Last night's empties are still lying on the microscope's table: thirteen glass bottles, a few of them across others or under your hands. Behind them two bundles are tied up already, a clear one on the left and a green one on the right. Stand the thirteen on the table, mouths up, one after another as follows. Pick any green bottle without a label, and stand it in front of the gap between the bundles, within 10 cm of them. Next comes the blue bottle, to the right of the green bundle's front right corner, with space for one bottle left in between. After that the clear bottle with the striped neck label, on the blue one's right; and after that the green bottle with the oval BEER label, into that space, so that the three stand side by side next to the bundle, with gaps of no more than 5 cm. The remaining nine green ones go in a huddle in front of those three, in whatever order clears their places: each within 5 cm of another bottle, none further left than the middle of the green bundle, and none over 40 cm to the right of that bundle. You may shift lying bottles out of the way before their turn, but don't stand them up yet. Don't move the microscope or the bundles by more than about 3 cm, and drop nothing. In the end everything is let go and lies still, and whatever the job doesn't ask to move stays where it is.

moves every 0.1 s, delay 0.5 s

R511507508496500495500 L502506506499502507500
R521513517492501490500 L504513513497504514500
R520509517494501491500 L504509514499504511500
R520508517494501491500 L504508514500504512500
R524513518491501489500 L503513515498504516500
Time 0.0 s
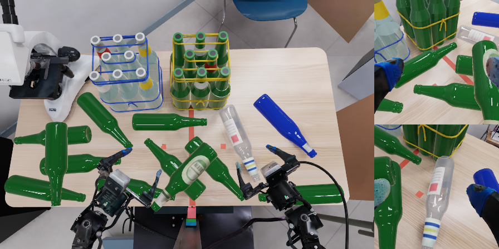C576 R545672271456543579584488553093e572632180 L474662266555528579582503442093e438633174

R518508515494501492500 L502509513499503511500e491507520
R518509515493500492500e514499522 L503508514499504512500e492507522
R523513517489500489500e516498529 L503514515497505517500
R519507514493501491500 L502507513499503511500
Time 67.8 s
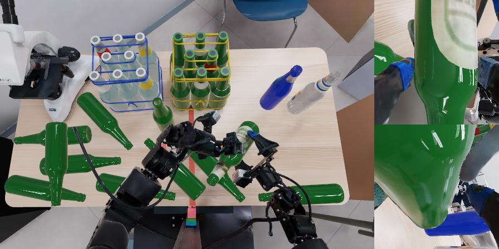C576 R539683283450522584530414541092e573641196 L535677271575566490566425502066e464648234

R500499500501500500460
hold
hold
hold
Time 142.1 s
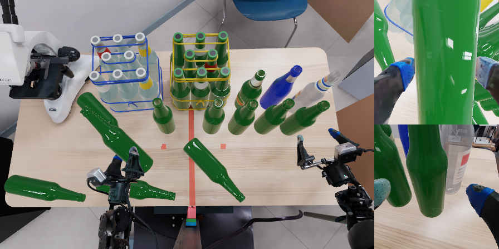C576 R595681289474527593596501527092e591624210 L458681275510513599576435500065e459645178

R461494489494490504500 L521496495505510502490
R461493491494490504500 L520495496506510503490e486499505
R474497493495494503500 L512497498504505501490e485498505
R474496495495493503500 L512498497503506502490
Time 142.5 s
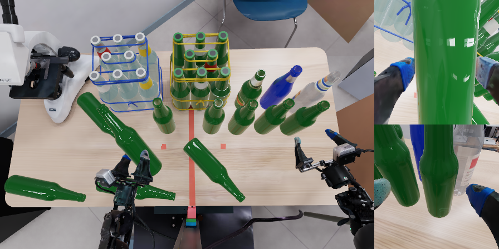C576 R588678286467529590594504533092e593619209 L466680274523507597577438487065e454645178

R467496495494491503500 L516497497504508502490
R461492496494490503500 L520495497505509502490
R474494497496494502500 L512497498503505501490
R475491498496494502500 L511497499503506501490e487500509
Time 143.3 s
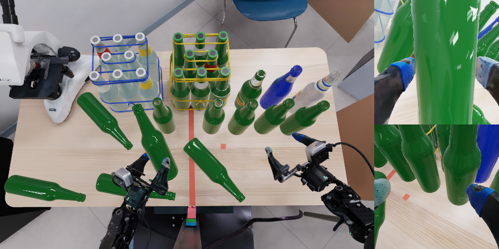C576 R563673281446538575584516552092e596609210 L482676271547498588574446460065e448645182

R470486495495491502500 L516498500504508502490e492502514
R464481495495489503500 L521496499505510502490e490502518
R476487497497493503500 L512498500503506501490
R477486496497492503500 L512498502503506501490
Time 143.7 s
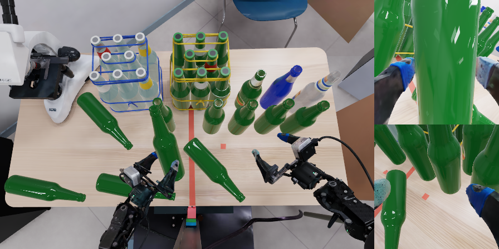C576 R552670279438542566578523559092e597606211 L490675270558494582570452447065e445646186

R471485492494490502500 L517498502504508502490
R466479492495488503500 L521497501505510502490
R466481491495488504500 L522498500505511502490e496503522
R464482491494487505500 L525497501505512502490e496503526
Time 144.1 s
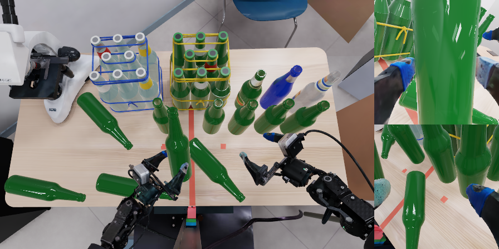C576 R542665277430545556570529565092e597605212 L497674269567492574564457437065e443647191

R469485493496489504500 L520497502505509502490
R470493501498493503500 L508498504503503501490
R470503504498495502500 L501500503
R472504504499496503500e485537507 Le495498506
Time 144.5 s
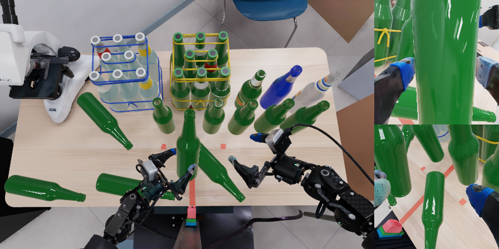C576 R532661273423549541561537571092e596607213 L505674269578491562555464425065e442648196

R480506505e486529505 Le493497508
R485505507 L499499502
R488506506 L497499503
R489505503 L497499503
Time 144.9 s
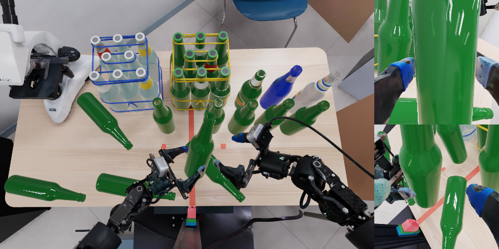C576 R519658271416547528550544575092e594616214 L510673269584491554549469419065e441648202

R491505501
R493504502
R493505502 Le494497507
R493504502 Le493497508
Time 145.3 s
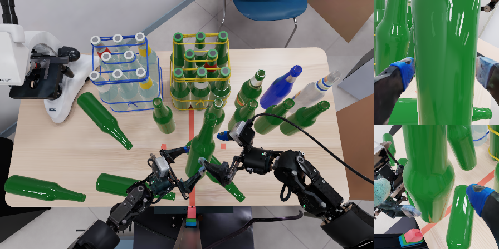C576 R512660273415546527548544576092e589626216 L510673269584490554549469419065e440648204

R492504501
R495503501e493509499
R497502499e495507498
R500500500
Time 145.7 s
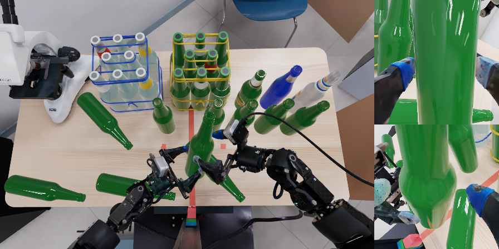C576 R509662274416546527548544576092e587629218 L510673269583489555550467420065e439648204

hold
hold
hold
hold
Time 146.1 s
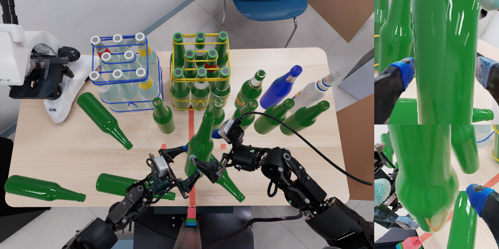C576 R507663275416546527548544576092e585632218 L509673269583490555549468419065e438647205

R499500500499500500460
R499500500499500500460
R500499501500500500460
R499499499500499500460
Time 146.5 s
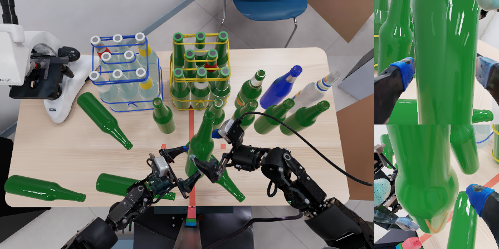C576 R508663275416546527548544576092e585632218 L510673269583490555549468419065e438647206

R499499499500499500460
R499499499500499500460
hold
hold
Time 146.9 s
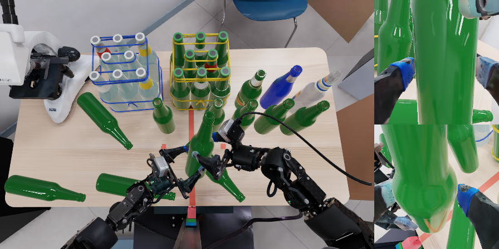C576 R508664275416547527549544575066e584632218 L510673269583490555549468419065e438647206

hold
hold
L500501500499500500528
L500500500499500500528
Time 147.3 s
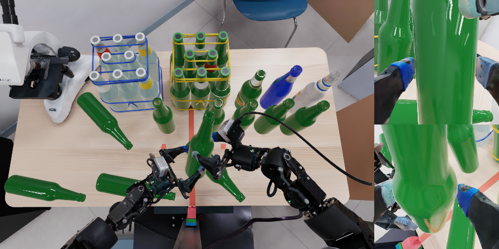C576 R508664275416547527549544575066e584632218 L510673269583490555549468419065e438647206

L500501499500500501523
R499495504501502502490 L501505497499501502505
R500496503 L501505497
R499497502 L500504498
R499498501 L500503499
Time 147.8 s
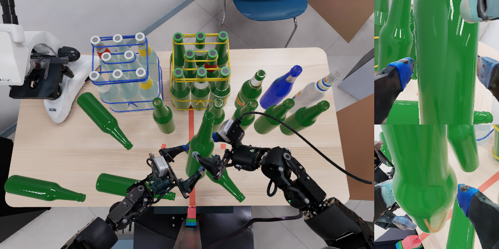C576 R508665273417550524549544575066e584632218 L510671270582488555549468419087e438647206

L488504491
L475504484
R509499502502503499490 L469507482502503505500
R518499504504506498490 L469506486505505509500
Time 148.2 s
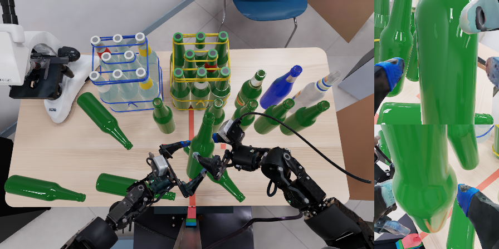C576 R508665274416549526549545575066e584632218 L510672270583488555549468419091e437647205

R527501506505509496490 L471506493508507512500
R530501506505510496490 L474506498509508513500
R533504506505510495490 L477506502508507513500
R536507506506511494490 L478506504508507514500e486485514
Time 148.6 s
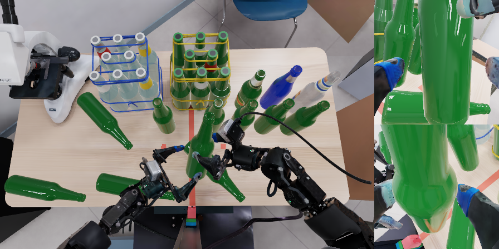C576 R508664274416547527550544575066e586631217 L502674264584491553549470418091e433644204

R525506504503508496490e505491488 L486503504505505509500e490489513
R525508502503508496490e503492489 L487504504506505509500
R531509504505510496490 L485506504507506511500
R527510503503508495490 L486504505505504509500
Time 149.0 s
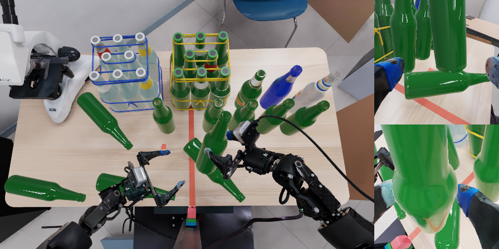C576 R520664278423548543562536570066e589626212 L492677262590502544544488411091e426638205

R528511502503508494490 L486503506505505509500
R532509503506510495490 L484505505507507511500
R528510502504509494490 L486503506506504508500
R529512501503509494490 L486503506505504509500e494490510
